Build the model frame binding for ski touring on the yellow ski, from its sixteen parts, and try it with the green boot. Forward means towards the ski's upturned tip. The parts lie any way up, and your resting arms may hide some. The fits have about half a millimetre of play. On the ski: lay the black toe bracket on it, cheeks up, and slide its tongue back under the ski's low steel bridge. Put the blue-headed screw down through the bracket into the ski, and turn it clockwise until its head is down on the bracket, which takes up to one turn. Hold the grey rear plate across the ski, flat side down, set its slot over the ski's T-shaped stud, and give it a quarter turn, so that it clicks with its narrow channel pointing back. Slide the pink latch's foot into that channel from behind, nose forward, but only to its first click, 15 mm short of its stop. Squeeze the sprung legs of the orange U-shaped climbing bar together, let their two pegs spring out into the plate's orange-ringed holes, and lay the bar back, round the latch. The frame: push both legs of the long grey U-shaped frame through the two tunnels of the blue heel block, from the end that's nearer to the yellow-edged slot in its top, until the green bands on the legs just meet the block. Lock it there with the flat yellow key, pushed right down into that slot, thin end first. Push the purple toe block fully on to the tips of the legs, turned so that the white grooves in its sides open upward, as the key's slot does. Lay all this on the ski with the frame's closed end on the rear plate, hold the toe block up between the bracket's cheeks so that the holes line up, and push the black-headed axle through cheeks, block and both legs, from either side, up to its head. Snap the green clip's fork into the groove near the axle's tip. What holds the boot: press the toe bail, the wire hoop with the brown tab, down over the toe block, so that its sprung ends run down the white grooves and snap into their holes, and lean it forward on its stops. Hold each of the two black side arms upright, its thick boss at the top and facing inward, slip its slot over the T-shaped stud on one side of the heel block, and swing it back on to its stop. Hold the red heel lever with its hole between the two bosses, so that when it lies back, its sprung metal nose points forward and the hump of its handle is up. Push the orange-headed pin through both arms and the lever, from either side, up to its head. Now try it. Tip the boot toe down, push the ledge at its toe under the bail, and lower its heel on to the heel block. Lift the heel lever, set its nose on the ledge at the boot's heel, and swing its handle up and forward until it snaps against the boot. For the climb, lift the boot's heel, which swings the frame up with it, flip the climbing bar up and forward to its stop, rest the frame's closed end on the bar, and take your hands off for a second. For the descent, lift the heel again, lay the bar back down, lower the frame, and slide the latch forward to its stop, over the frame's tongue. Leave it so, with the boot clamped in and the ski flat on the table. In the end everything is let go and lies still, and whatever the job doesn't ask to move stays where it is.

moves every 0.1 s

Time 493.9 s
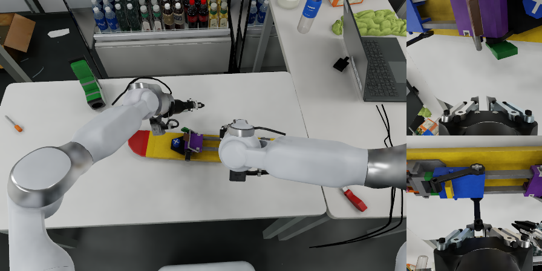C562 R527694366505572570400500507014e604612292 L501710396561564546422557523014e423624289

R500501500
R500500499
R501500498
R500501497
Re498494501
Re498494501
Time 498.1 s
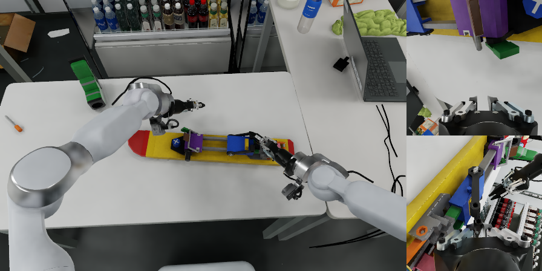C562 R542704363441532575458409505019e641634255 L501710396561564546422557523024e423624289

R500500499500500500505 L500500500500500500510
hold
R504497494
R509494488
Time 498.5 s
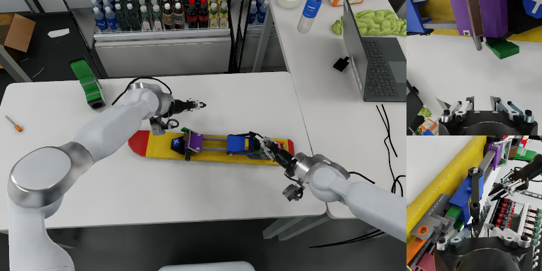C562 R543704362442532575458409506022e642633254 L501710396561564546422557523029e423624289

R512492483
R511492481
R512486482499500501500 L490500498500503503500
R513481483498502503500 L481500496500506507500
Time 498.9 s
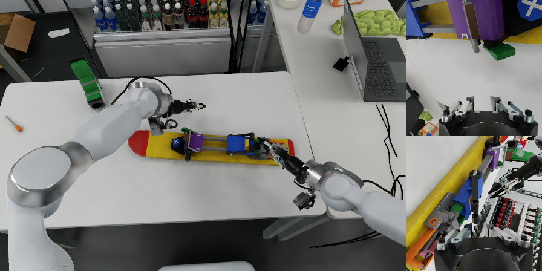C562 R548701356442533574458409507022e646630247 L501710395561565545421556525029e423623289

R518486483495505507500 L469500498501508510500
R522494481491507510500 L463500497501510512500
R516500488494505506500 L472500499500506509500
R515500487494505506500 L473499499500506509500
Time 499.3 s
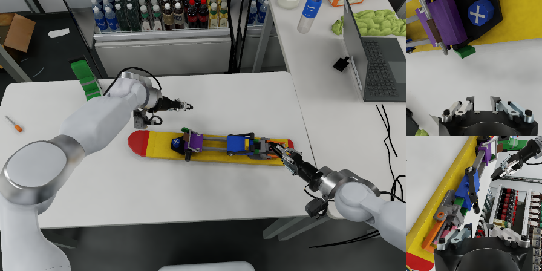C562 R557698349445534576469407520022e650626238 L488710393556575537418544536029e423617289

R520500483492507510500 L468501494500510512500
R518501487494505507500 L474500498501507509500
R517503486493505507500 L473499499501507509500e508485503
R521502483491507510500 L468502494500511511500e511484503
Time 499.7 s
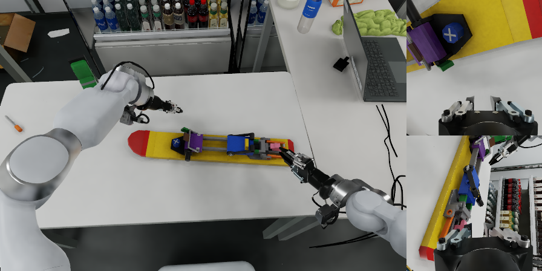C562 R565699344448536577484407533022e652623230 L478711390550582529418532548029e425613290

R518502487494505506500 L471500499501507510500
R517502486494505506500 L470500500501506510500
R521502483491507510500 L467502494500510512500
R518503486493506507500 L474500497500507509500
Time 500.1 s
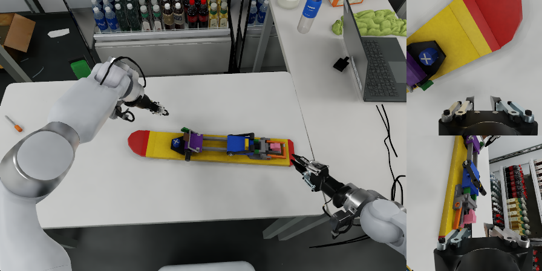C562 R574700338451539578497410544022e654619223 L466711388540589524421520557029e427608291

R517502486494505506500 L474499498500507509500
R521502482491507509500 L468500495500511512500
R519504487493506507500 L474499498501507509500
R517503487494505507500 L473499499501507509500
